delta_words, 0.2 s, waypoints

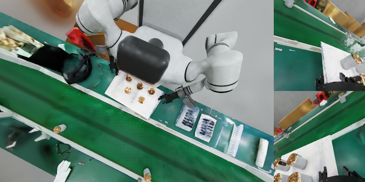R -176 777 226, 1 65 -76, -72 53 44, 50. L 188 779 8, -70 64 -32, -70 -54 47, 50. Camera 896, 0 99 10, 100 0 0

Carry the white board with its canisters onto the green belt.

R right 4 down 16 near 16 tipaway 0 close 1 L left 11 down 16 near 4 tipaway 0 close 1
